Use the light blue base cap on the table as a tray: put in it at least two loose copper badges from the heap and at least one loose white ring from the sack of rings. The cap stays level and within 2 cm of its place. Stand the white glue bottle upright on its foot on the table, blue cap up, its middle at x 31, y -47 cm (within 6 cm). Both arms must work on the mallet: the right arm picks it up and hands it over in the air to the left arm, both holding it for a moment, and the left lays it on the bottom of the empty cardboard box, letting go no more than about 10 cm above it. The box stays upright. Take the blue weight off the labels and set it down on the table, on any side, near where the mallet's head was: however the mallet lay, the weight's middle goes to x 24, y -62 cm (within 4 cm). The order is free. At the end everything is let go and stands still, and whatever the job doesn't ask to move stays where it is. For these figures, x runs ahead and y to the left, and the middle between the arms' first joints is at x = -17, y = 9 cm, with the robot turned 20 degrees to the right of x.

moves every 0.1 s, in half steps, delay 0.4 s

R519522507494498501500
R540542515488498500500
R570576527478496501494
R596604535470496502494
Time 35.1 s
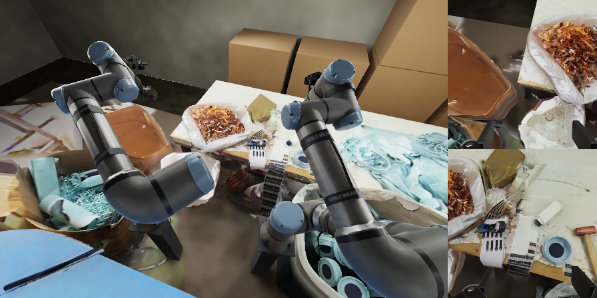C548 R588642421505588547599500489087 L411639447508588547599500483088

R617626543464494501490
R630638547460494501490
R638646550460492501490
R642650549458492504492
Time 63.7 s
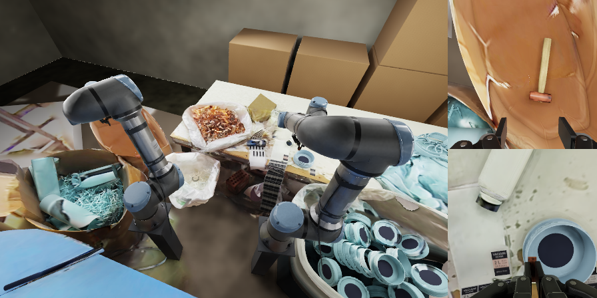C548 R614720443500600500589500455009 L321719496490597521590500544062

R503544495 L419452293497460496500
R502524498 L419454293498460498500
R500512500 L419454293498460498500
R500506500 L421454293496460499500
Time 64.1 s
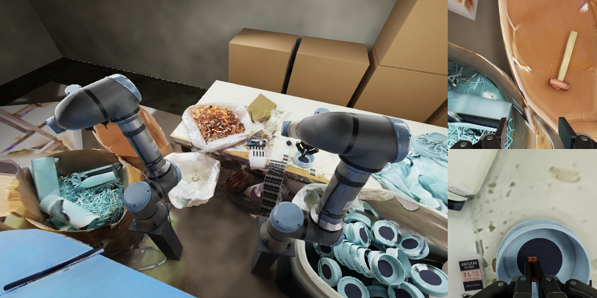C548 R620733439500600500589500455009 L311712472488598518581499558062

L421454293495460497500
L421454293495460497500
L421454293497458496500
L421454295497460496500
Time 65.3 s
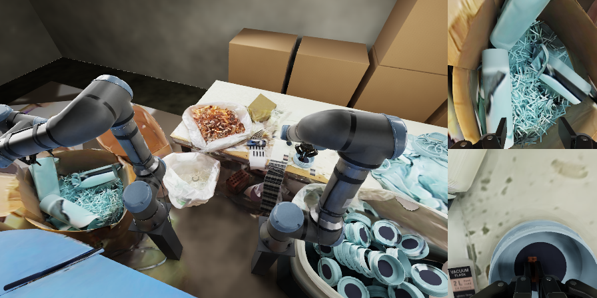C548 R620737439500600500589500455009 L281695400484598508544500590062

L499498496
hold
hold
hold
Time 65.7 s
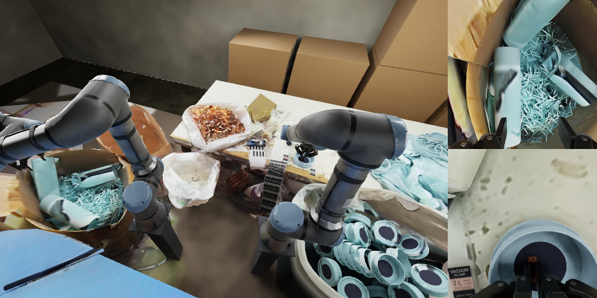C548 R620737438500600500589500455009 L278693393484598507540500592062

R500498500500500500514
R500498500500500500513
R500498500500500500513
R500498500500500500513
R500470500500500500509
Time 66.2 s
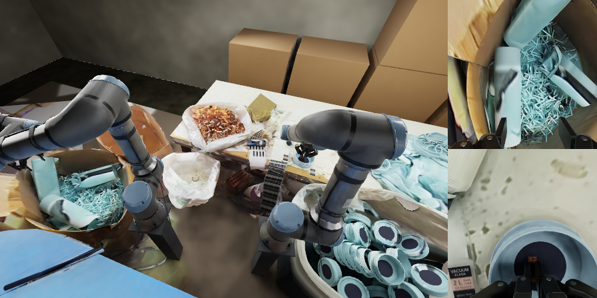C548 R620737438500600500589500455009 L278693393484598507540500592062

R500442500
R481408511500502500500
R462384519500506500500
R417396540500512500506
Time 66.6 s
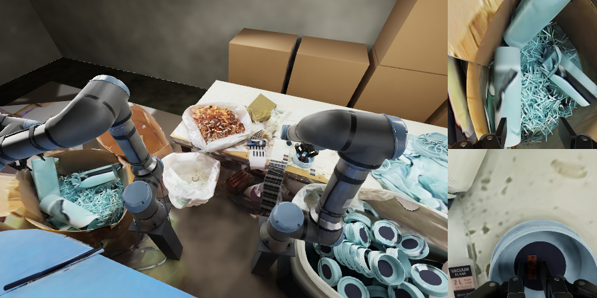C548 R620737438500600500589500455022 L278693393484598507540500592062

R379416559500518500506
R347442574500524500506
R324464585500526500506
R312478588500528500500
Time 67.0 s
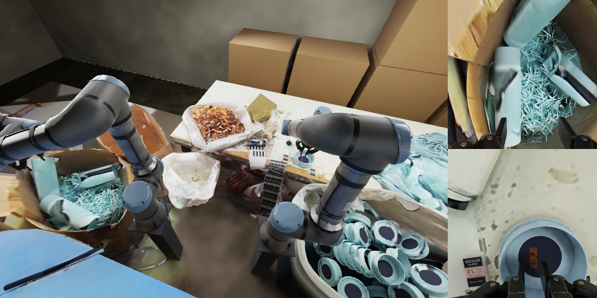C548 R619727439500600500589500454022 L278693393484598507540500592062

R307486591500530500500
R303492592498530500500
R301494594498530500500
R301494594498530500500
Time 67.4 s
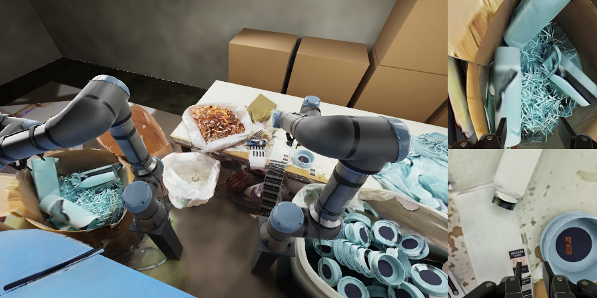C548 R602719448500600500585500447027 L278693393484598507540500592062

R301496594500530500500
R301496594500530500500
R301496592500530500500
R301496592500530500500
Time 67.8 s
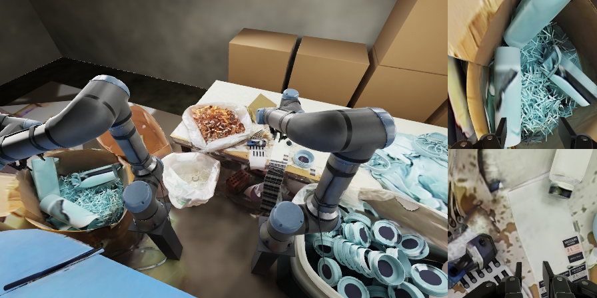C548 R579717459500600500577500437027 L278693393484598507540500592062

R301496592498530498500
R301496594498530498500
R301496594498530498500
R299496594500530500500
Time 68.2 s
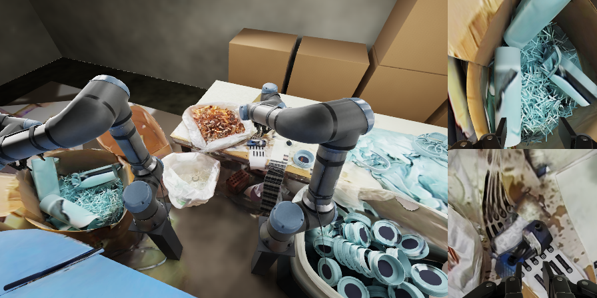C548 R555716471500600500569501427027 L278693393484598507540500592062

R301498594500530500500
R301498592500530500500
R301498592500530500500
R301498592500530500500
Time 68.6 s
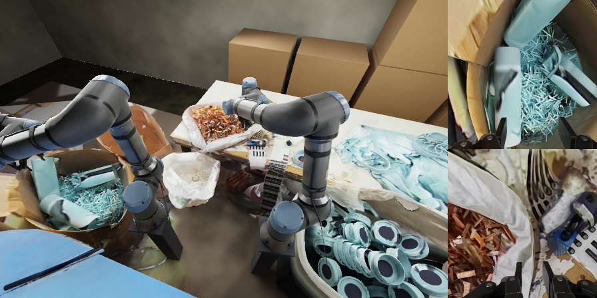C548 R531714482500600500559500419027 L278693393484598507540500592062

R301498592500530500500
R303498592498530500500
R304500589498530500500
R335514575498526500500
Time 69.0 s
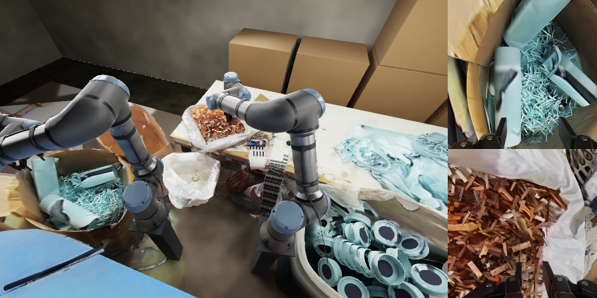C548 R508713494500600500548500412027 L278693393484598507540500592062

R363528561500522498500
R406556539500514498500
R443580524500508498500
R467572513
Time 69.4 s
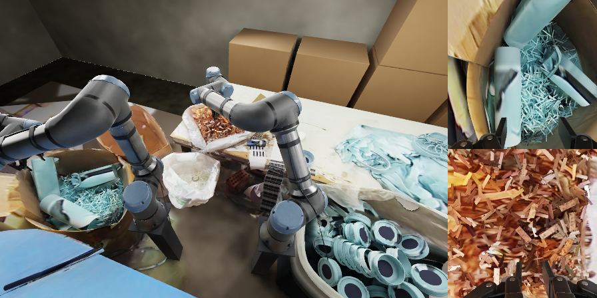C548 R484712506500600500537500407027 L278693393484598507540500592062

R483556506
R490536503
R496522501
R498516498
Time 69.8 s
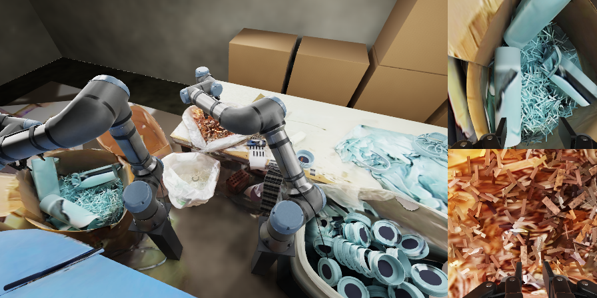C548 R471717511500600500530500405027 L278693393484598507540500592062

R498512498
R498512498
R498510498
R498510498
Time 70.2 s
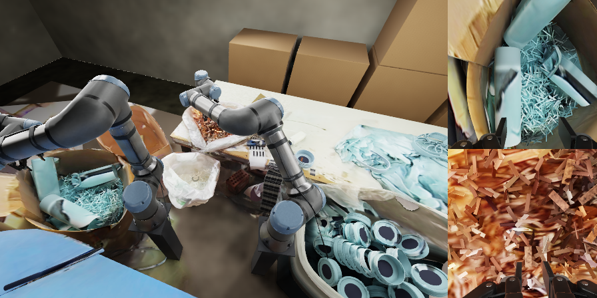C548 R470721512500600500530500405027 L278693393484598507540500592062

R498510498
R498510498
R500508498
R500506498
R500504500
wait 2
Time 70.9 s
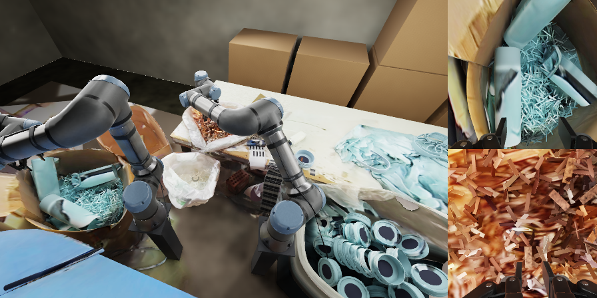C548 R470722512500600500530500405027 L278693393484598507540500592062

hold
hold
hold
hold
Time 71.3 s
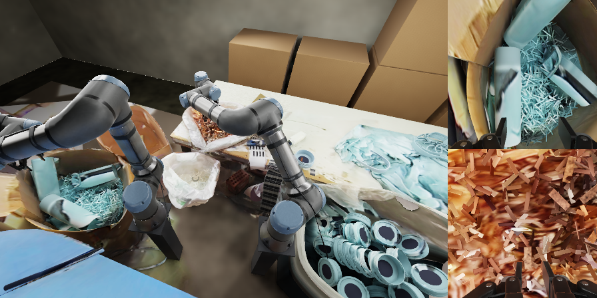C548 R470723512500600500530500405027 L278693393484598507540500592062

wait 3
R502506502500500500493
R505512503500500500493
R505520505500500500493
R505526507
R507528507
R505528507
R505524505
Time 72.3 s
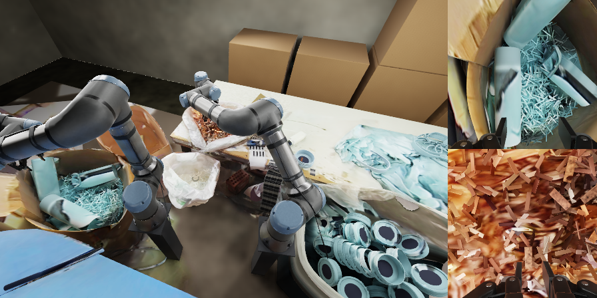C548 R470723512500600500530500405025 L278693393484598507540500592062

R505520503
R502516502
R502514502
R502512500
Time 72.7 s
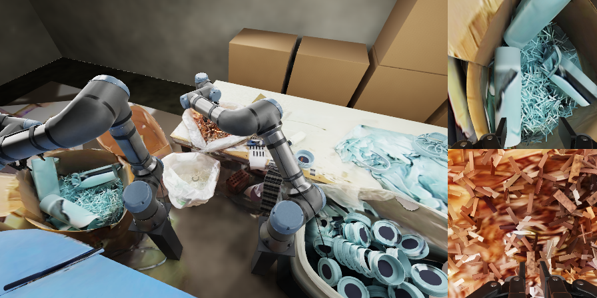C548 R470726513500600500530500405020 L278693393484598507540500592062

R502510500
R502508500
R502506500
R502504500
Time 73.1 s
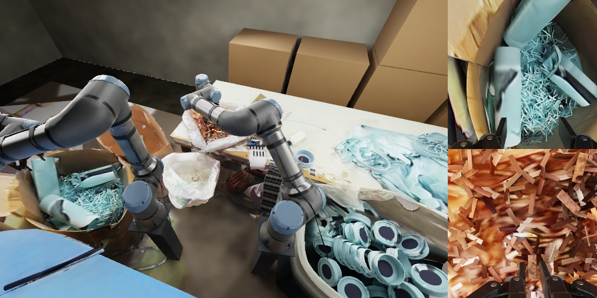C548 R470728513500600500530500405020 L278693393484598507540500592062

hold
hold
hold
hold
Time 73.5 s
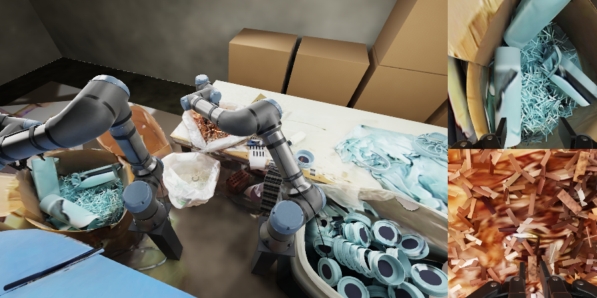C548 R470728513500600500530500405020 L278693393484598507540500592062

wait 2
R500500500500500500495
R500500500500500500495
R500500500500500500489
R500502500500502500489
R500502500500500500492
R500502500500500500494
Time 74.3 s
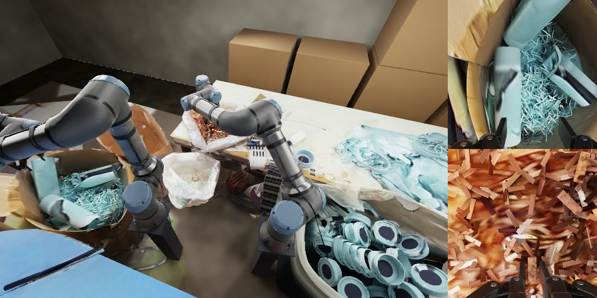C548 R470729513500600500530500405020 L278693393484598507540500592062

R500502500500500500488
R500502498498502500490
R500500498498500500490
R500500498498500500490
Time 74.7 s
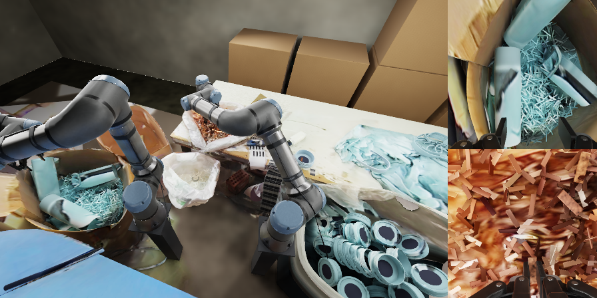C548 R470729513500600500530500405011 L278693393484598507540500592062

hold
hold
hold
hold
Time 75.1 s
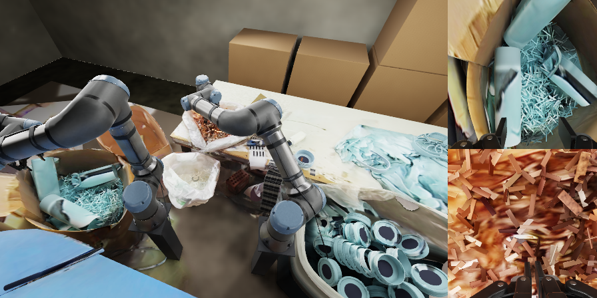C548 R471729513500600500530500405009 L278693393484598507540500592062

R502472498
R506444497
R540432480502498500491
R574424466502496502491
R619440443502494502491
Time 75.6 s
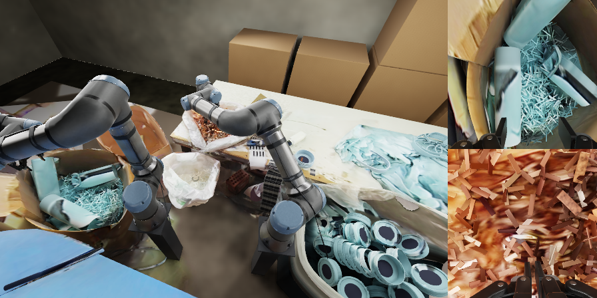C548 R471729513500600499530499405009 L278693393484598507540500592062

R655458424502492502491
R680472411502492500491
R695482403502492500491
R702488398502490500491
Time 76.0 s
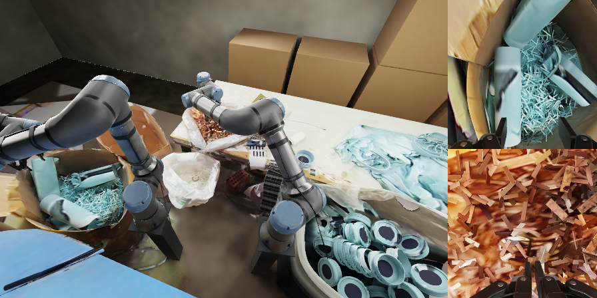C548 R475723511500600499531499405009 L278693393484598507540500592062

R706490397502490500491
R706490397502490502491
R708492395502490502491
R708492395502492502491
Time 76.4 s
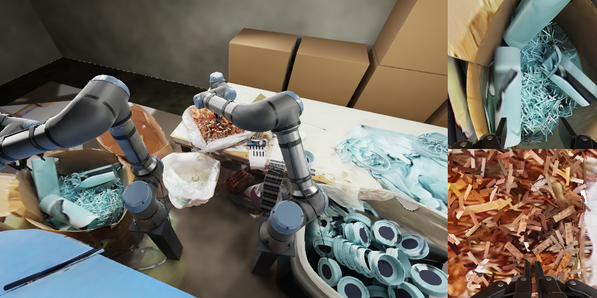C548 R495719501500600499534499406009 L278693393484598507540500592062

R706492395500492500491
R706492395500492500491
R706492395500490500491
R706492395502490500491
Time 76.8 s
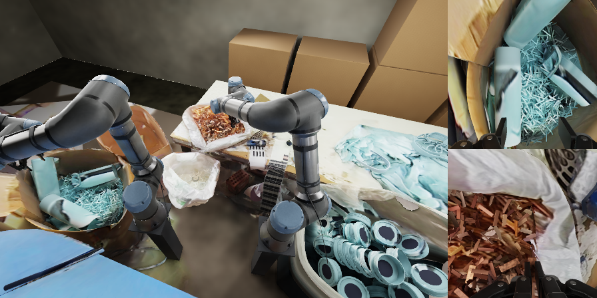C548 R520719489500600499538499407009 L278693393484598507540500592062

R706492395502490500491
R706492395502490500491
R706494397502490500491
R706494397502490500491
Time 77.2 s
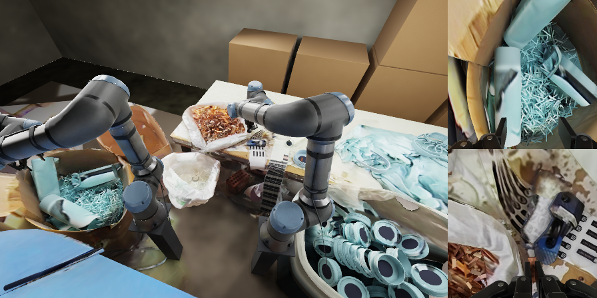C548 R545718476500600499541499409009 L278693393484598507540500592062

R706494395502490500491
R706494395502492500491
R706494395502492500491
R706494395502492500491
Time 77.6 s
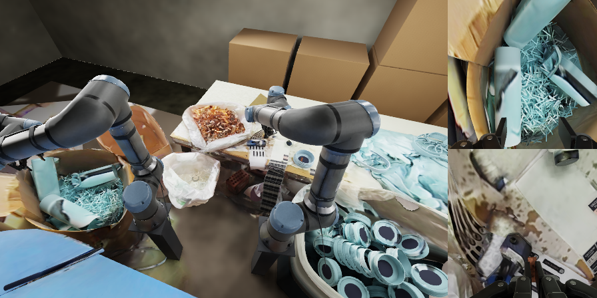C548 R570718464500600499545499411009 L278693393484598507540500592062

R706494395502490500491
R683522406500492500491
R662550417500492500491
R615582440
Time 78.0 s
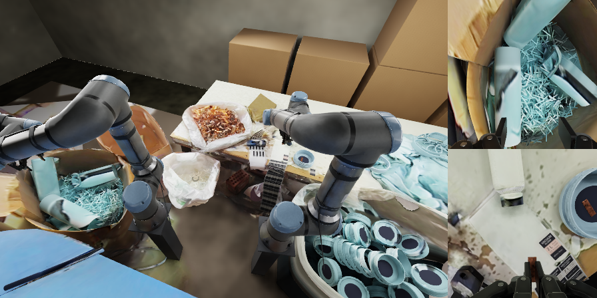C548 R595718452500600499548499412009 L278693393484598507540500592062

R575608459
R543608478
R523600489
R511572494
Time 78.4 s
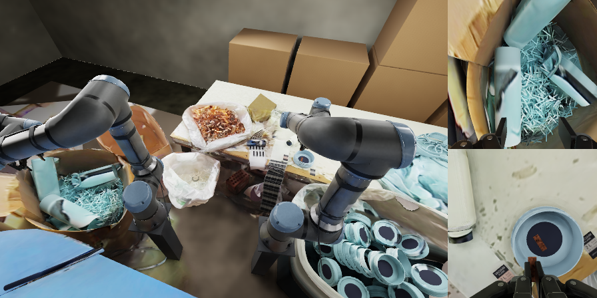C548 R618720440500600499551499414009 L278693393484598507540500592062

R506546497
R502524498
R502510500
hold
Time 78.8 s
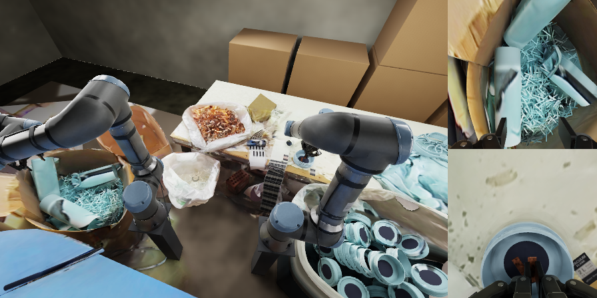C548 R625732437500600499552499415009 L278693393484598507540500592062

hold
hold
hold
R500500500502500500514
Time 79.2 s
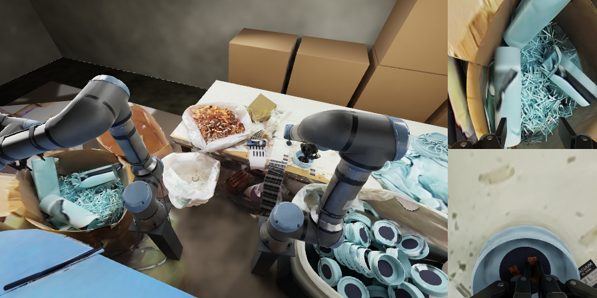C548 R625737436500600499553499415009 L278693393484598507540500592062

R500498500502500500513
R500498500502500500513
R500498500500500500513
R500466500500500500509
R500436500
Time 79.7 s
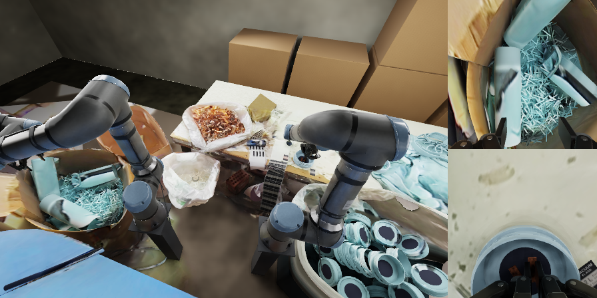C548 R625737436500600499553499415009 L278693393484598507540500592062

R482394500
R466360499
R417370495502500500506
R372388493502500500506
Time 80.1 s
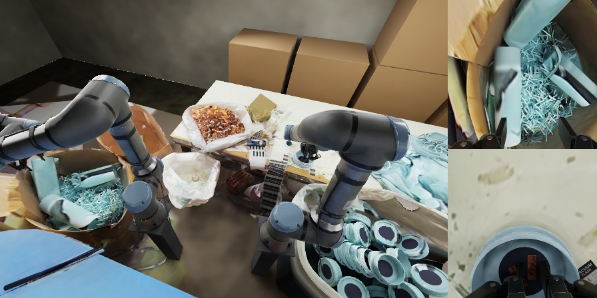C548 R625736436500600500553500415022 L278693393484598507540500592062

R331428491500500500506
R304460486500500500506
R288484487
R280498484
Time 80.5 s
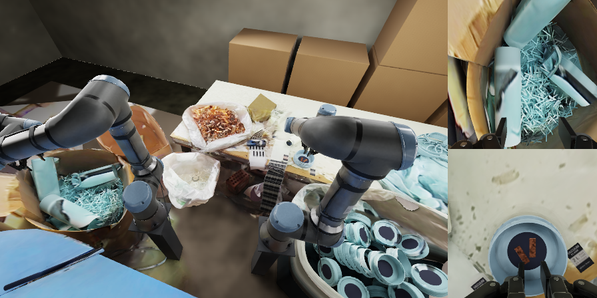C548 R621722436500600500553500415022 L278693393484598507540500592062

R276506484
R274508483
R274510485
R274510485
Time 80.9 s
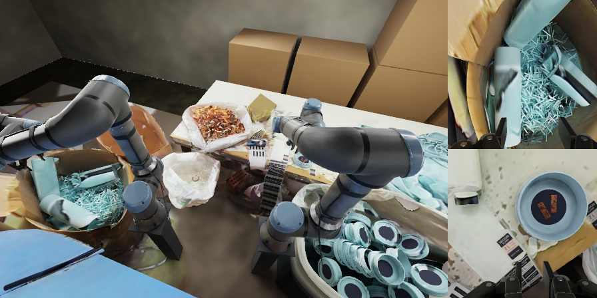C548 R599716435500600500553500415028 L278693393484598507540500592062

R274510485
R274510485
R272510483
R272510483
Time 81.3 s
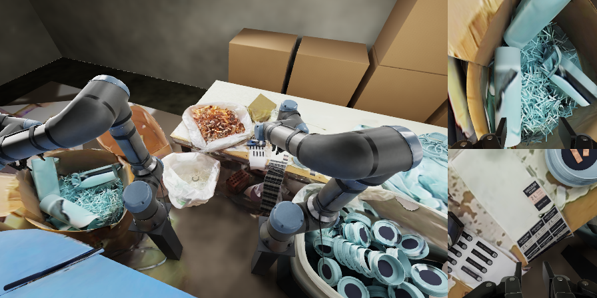C548 R572717434500600500553500415028 L278693393484598507540500592062

R272510483
R272510485
R272512485
R272514485
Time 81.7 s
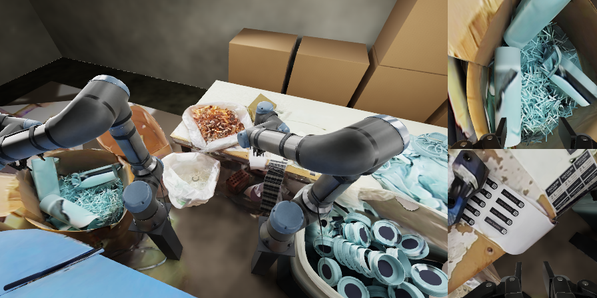C548 R545718432500600500553500415028 L278693393484598507540500592062

R272526485
R274536485
R282558483
R288578485
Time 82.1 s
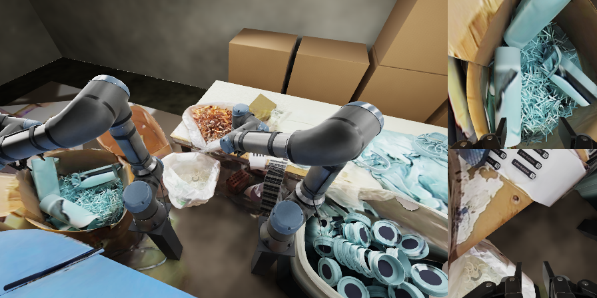C548 R517720431500600500553500415028 L278693393484598507540500592062

R304608484
R320632486
R349658488
R371678489
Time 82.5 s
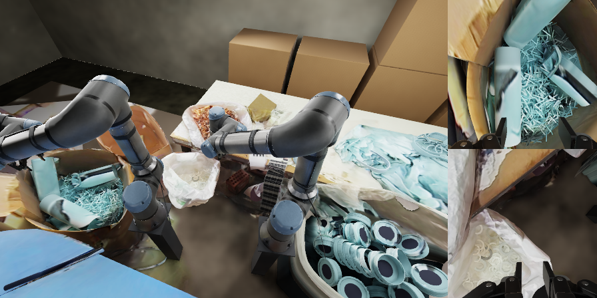C548 R491724429500600500553500415028 L278693393484598507540500592062

R404696491
R426710494
R453718494
R471722496
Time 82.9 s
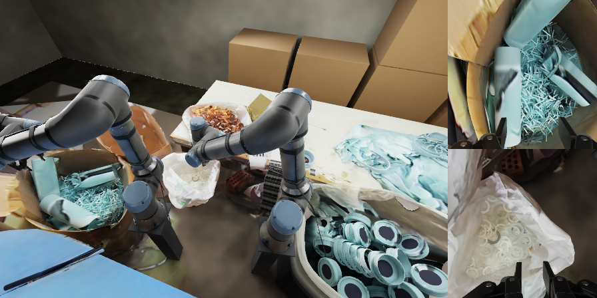C548 R469739428500600500553500415028 L278693393484598507540500592062

R483710496
R492696497
R495668497
R497644496
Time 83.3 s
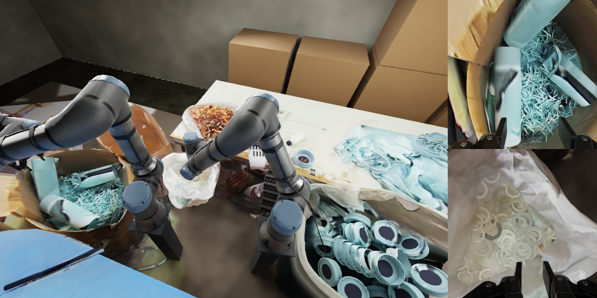C548 R459764428500600500553500415028 L278693393484598507540500592062

R500600498
R500564498
R498534498
R498516498
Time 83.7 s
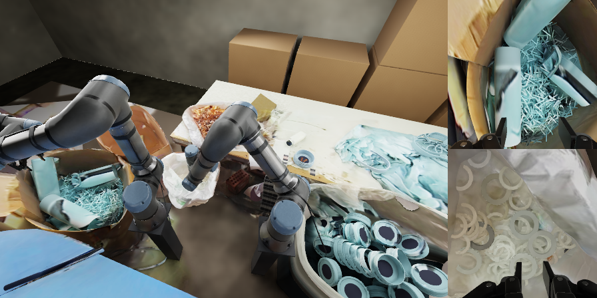C548 R458787427500600500553500415028 L278693393484598507540500592062

R498508498
R498504498
hold
hold
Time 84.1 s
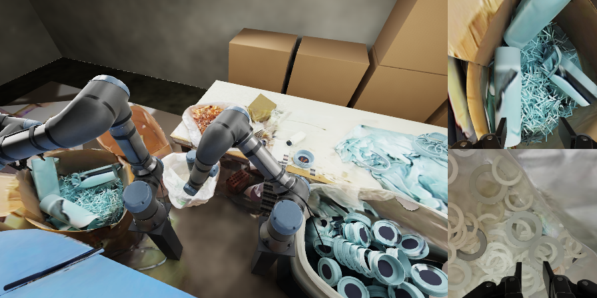C548 R458797427500600500553500415028 L278693393484598507540500592062

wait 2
R476500505499510504500
R457500510495520509500
R437500515494530513500
R428500518492536517500
R444500516494530513500
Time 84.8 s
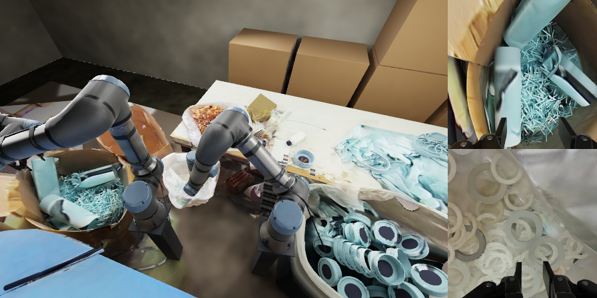C548 R458798427500600500552500415028 L278693393484598507540500592062

R461500513495520509500
R479500509497512505500
R491500505498506502500
R496500503
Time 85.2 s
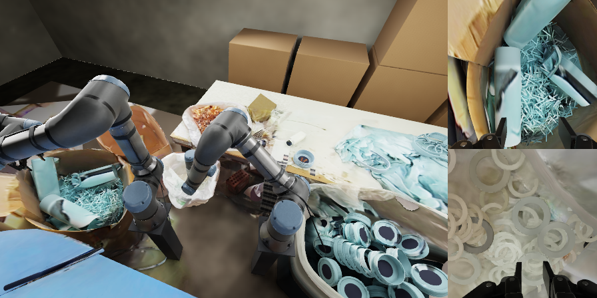C548 R451798428495600498543500410028 L278693393484598507540500592062

hold
hold
hold
hold
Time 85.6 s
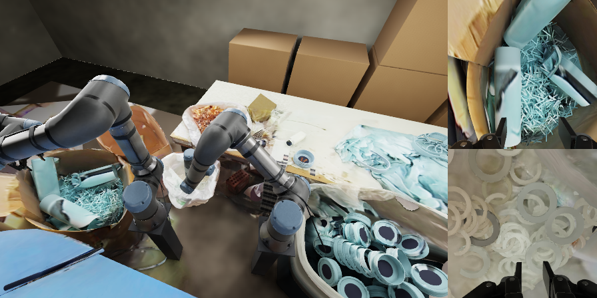C548 R447798430492600497537500407028 L278693393484598507540500592062

R502512502
R505524503
R502536502
R500542502
R498538500
R498534500
R498528500
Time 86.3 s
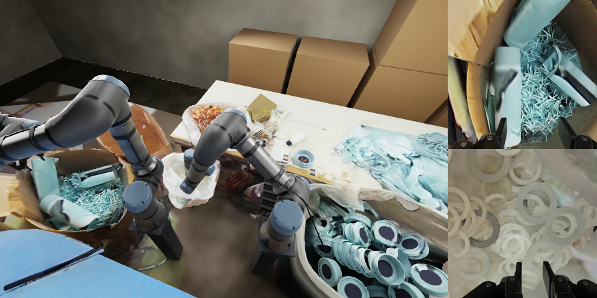C548 R447799430492600497537500407028 L278693393484598507540500592062

R498524500
R498516500
R498510500
R498506500500500500472
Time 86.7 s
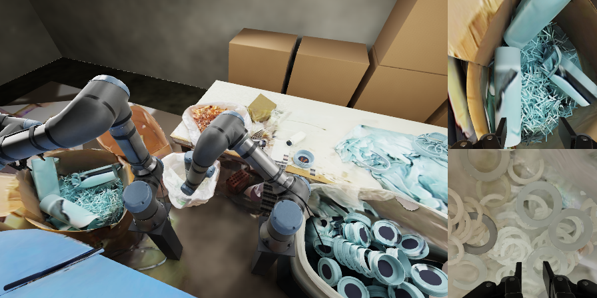C548 R447804430492600497537500407028 L278693393484598507540500592062

R498504500500500500472
R498502500500500500472
hold
R500500498500500500483
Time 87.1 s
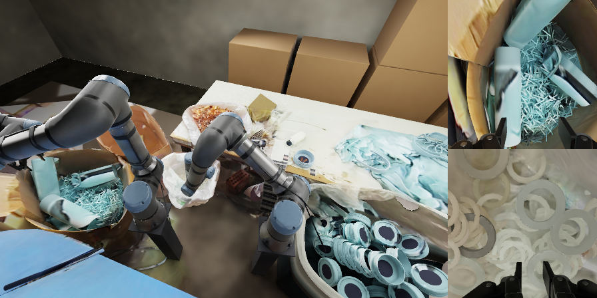C548 R447806430492600497537500407028 L278693393484598507540500592062

R500500498500500500491
R500500498500500500491
R500500498500498500491
R502470500
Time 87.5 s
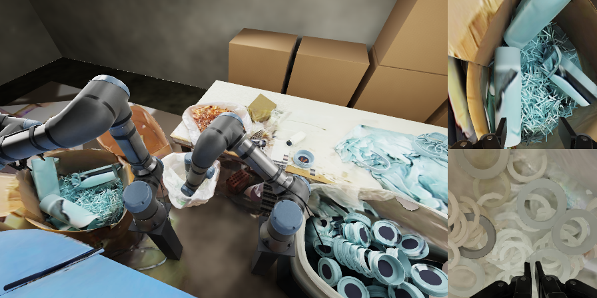C548 R447806430492600497537500407009 L278693393484598507540500592062

R506440501
R510388503
R513344506
R521312505
R525292505
R533282502
